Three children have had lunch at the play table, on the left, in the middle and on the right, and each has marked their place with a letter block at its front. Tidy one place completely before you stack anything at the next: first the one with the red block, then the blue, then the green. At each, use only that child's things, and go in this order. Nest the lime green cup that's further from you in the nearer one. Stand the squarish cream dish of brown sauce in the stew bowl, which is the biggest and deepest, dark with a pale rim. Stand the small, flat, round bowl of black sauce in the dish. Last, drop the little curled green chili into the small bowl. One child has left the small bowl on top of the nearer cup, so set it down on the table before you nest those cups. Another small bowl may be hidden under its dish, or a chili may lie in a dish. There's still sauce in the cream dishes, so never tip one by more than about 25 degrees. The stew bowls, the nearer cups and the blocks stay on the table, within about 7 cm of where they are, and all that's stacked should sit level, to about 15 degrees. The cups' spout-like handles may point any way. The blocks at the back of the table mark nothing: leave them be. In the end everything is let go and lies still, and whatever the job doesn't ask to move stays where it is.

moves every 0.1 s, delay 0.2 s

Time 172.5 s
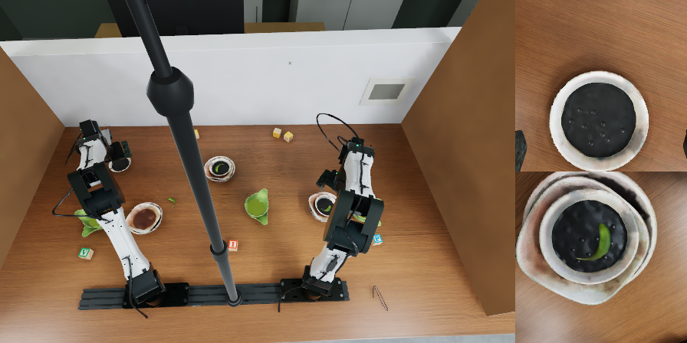C556 R573710362498600499579501439100 L360727421484587546591495541100

L494508502499500504500
L495507501499500504500
L496508500498500503500
L497509499497500503500
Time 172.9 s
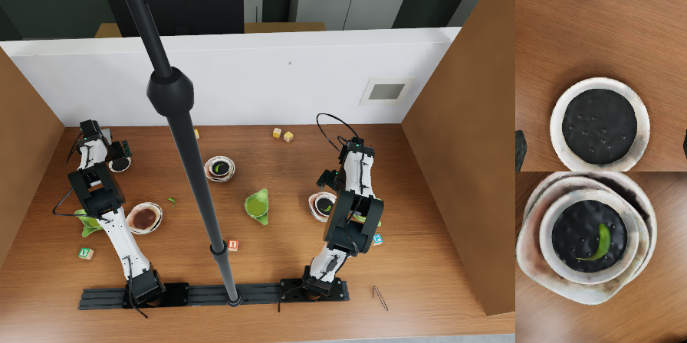C556 R573710362498600499579501439100 L359727422482586547591496541100

L497509498497500503500
L497509498497500503500
L497507499498500502500
L498505499
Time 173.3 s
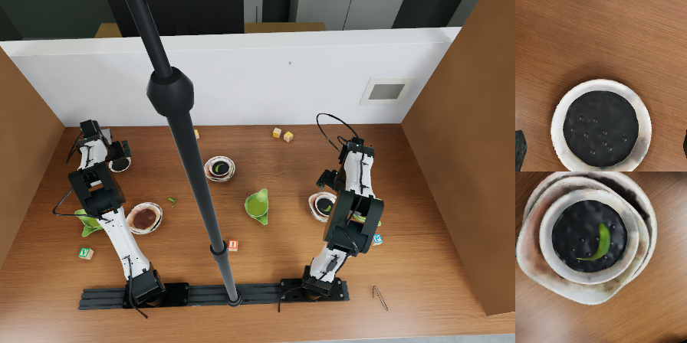C556 R573710362498600499579501439100 L359728422482586547591497541100

L499502500
hold
hold
hold
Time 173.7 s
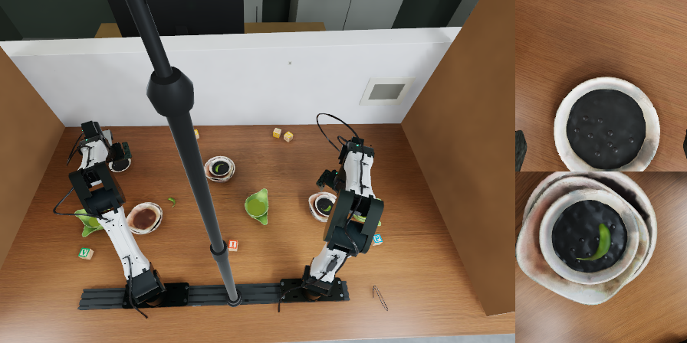C556 R573710362498600499579501439100 L358729421480587546591499541100

L500508500
L500515500
L501521499
L502518497
L502516497
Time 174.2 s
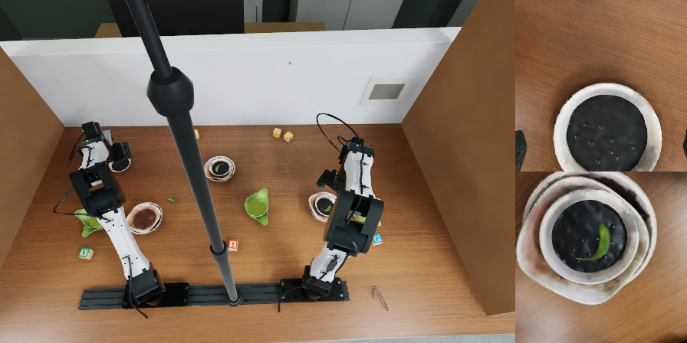C556 R573710362498600499579501439100 L358731422479586547591499541100

L501512498
L501511499
L502513498
L502514498
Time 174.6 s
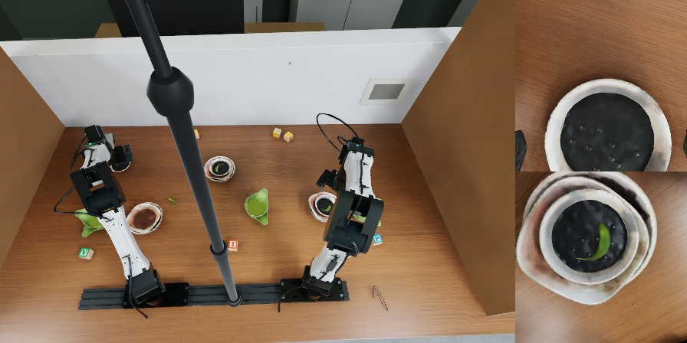C556 R573710362498600499579501439100 L358735422480586547591499541100

L502514498
L502512498
L501509498
L501506498
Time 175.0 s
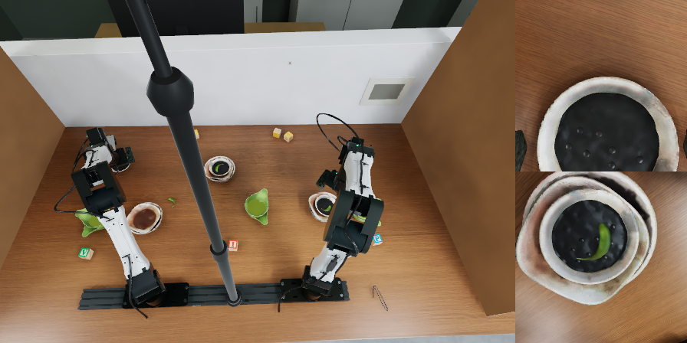C556 R573710362498600499579501439100 L358738422480586547591499541100

L501504498
L501503498
L501503498
L501503498
L501502499
hold
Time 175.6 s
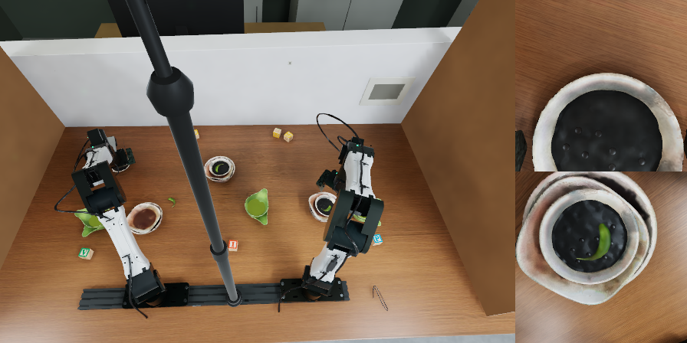C556 R573710362498600499579501439100 L358739422480586546591499541100

hold
hold
L500500500499500500476
L500501500499500500476
L500500500500500500488
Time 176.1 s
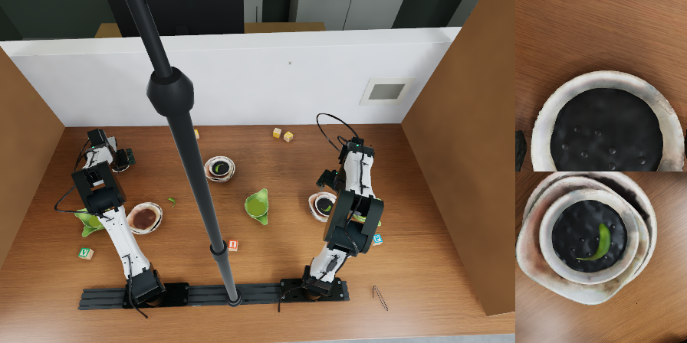C556 R573710362498600499579501439100 L358740422480587546591499541094

L500500500500500500488
L500500500500500500488
L497476506504500502490
L493452513509500505490
L501437500507500504490
L509422488505500503490
L507423491507500504490
L509431489510500505490
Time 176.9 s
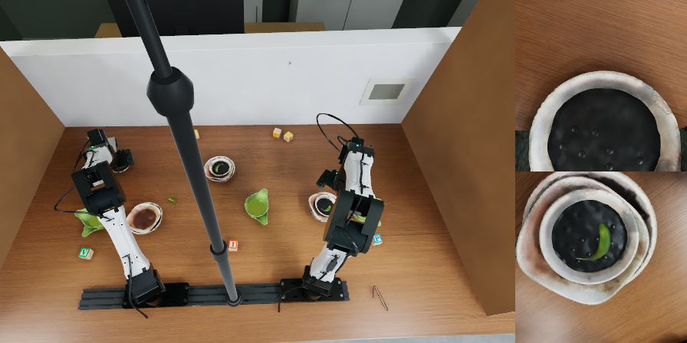C556 R573710362498600499579501439100 L359738420481588544591499541089

L514449479508499504490
L521463468504499502490
L515465479505499502490
L514464481507499503490
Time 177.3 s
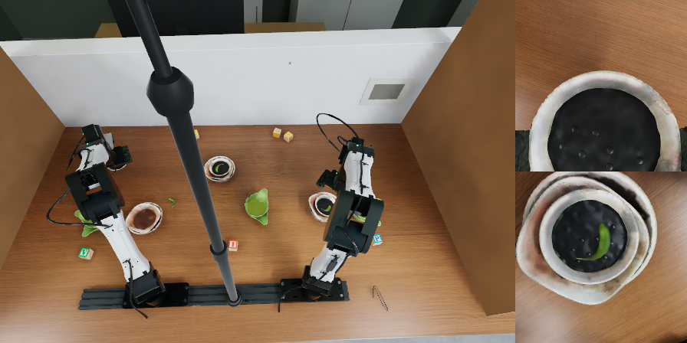C556 R573710362498600499579501439100 L364726413481587545591499541089

L515466477508499503490
L521471468506499503490
L515471478507499503490
L516472479507499503490
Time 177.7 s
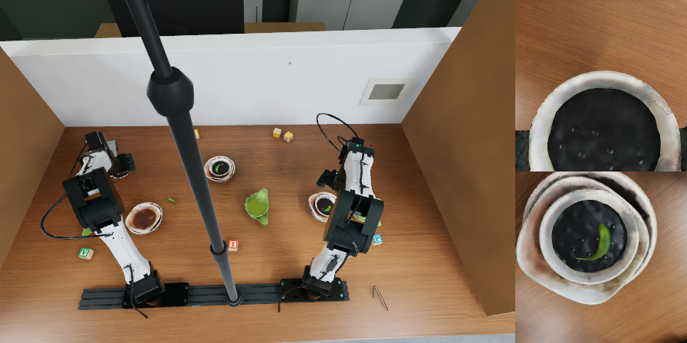C556 R573710362498600499579501439100 L370725403481588545592499540089

L517475475507498503490
L521477468506498502490
L515475478506498502490
L514476478507498503490
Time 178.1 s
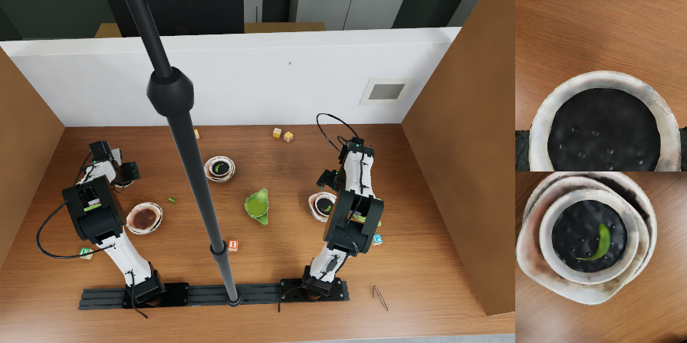C556 R573710362498600499579501439100 L377724392481587545592499540089

L516479475506498503490
L521481468505498502490
L515480478506498502490
L514481478507498502490
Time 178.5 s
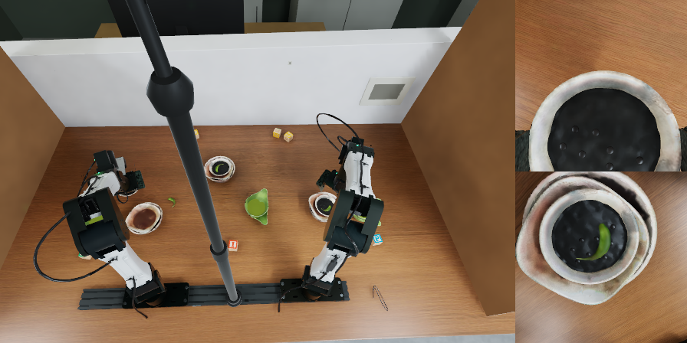C556 R573710362498600499579501439100 L383723382481588545592499540089

L516484474506498502490
L521485468505498502490
L515484477506498502490
L515486476505498502490
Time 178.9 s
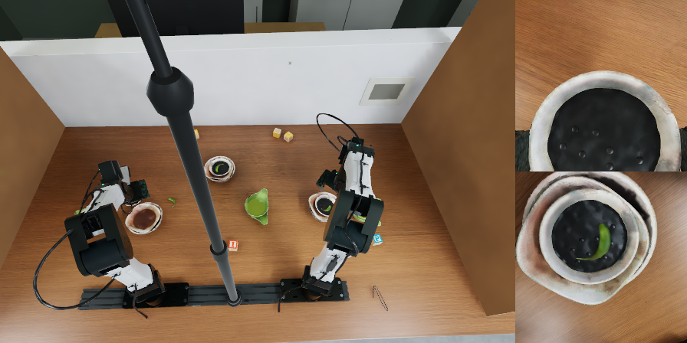C556 R573710362498600499579501439100 L390723372481587545592499540089

L515489474504498501490
L517490472504498501490
L514489477505498502490
L509490485505498502490
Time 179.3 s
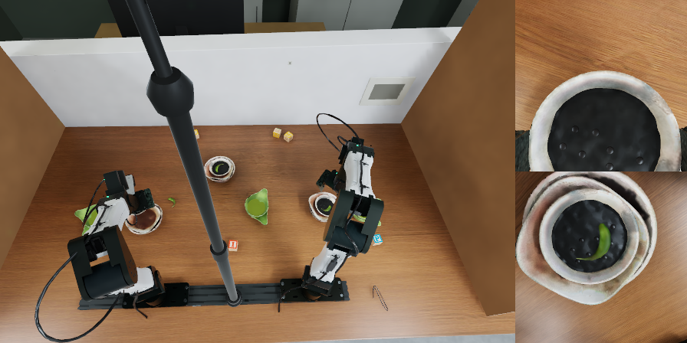C556 R573710362498600499579501439100 L396722363481587546592499539089

L506496489503497501490
L504500491502497500490
L504502491
L502499493502498501490
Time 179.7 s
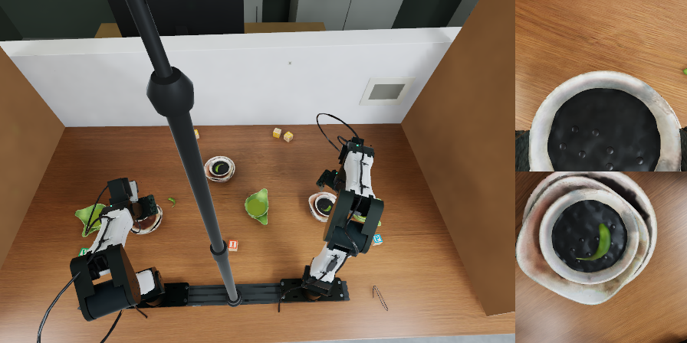C556 R573710362498600499579501439100 L400722358481587546592499540089

L501498496503498501490
L499498499503498501490
L499499500503498501490
L498500501503498501490
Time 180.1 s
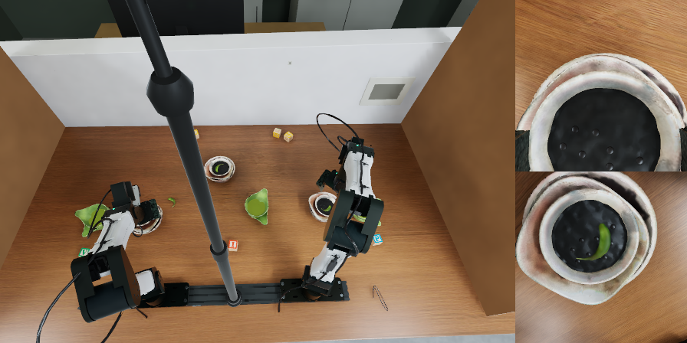C556 R573710362498600499579501439100 L401725355481588544592499540089

L499500501
hold
L499497501
L498496501503499501490
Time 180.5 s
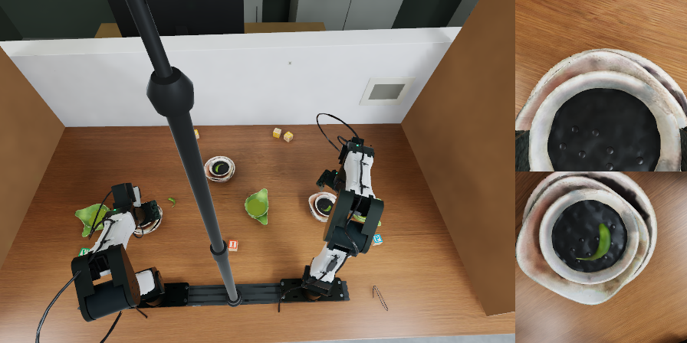C556 R573710362498600499579501439100 L401726355481588543591499540089

L498496501503499501490
L498496501
L498495501
L498495501
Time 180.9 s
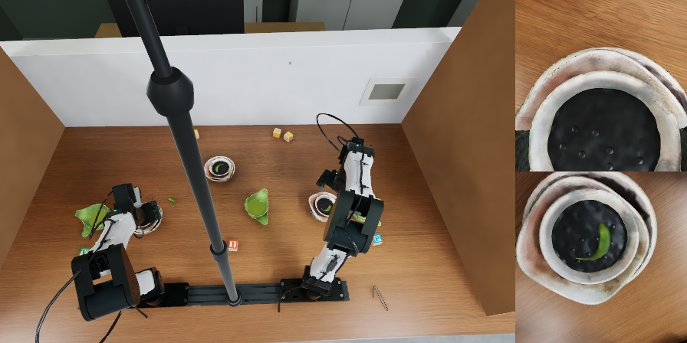C556 R573710362498600499579501439100 L401727354481588544591499541089

L499497501
hold
hold
hold
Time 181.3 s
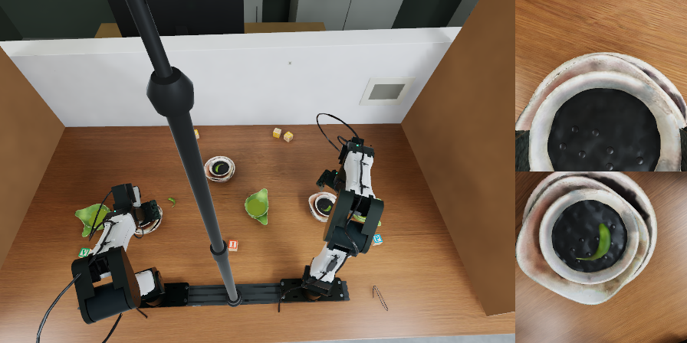C556 R573710362498600499579501439100 L401726355481587545591499541089

L499502500
L499505499
L499508499
L499510498
L498511497
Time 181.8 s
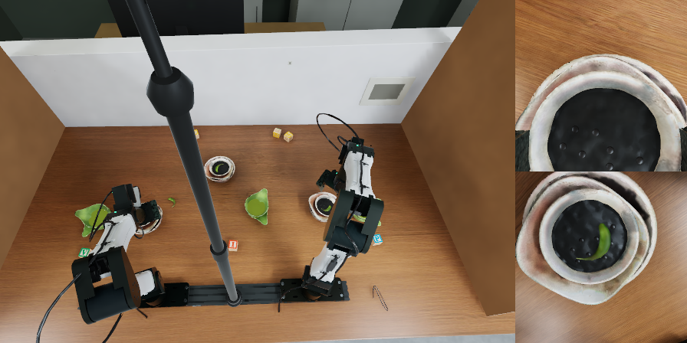C556 R573710362498600499579501439100 L401726355480586546591499541088

L498510497
L499509496497500499490
L500506498
L500505498
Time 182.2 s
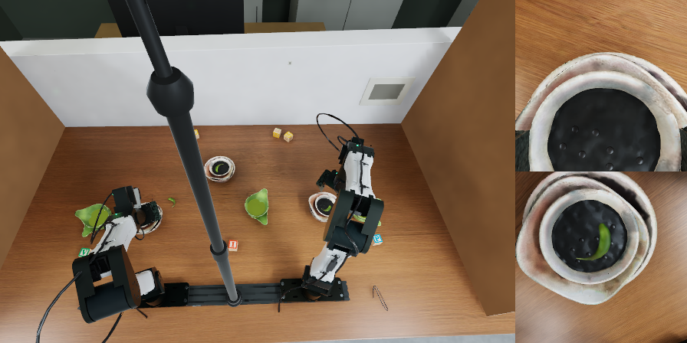C556 R573710362498600499579501439100 L400728355480586547591499541088

L500505498
L500505498
L500504499
L499503499
hold
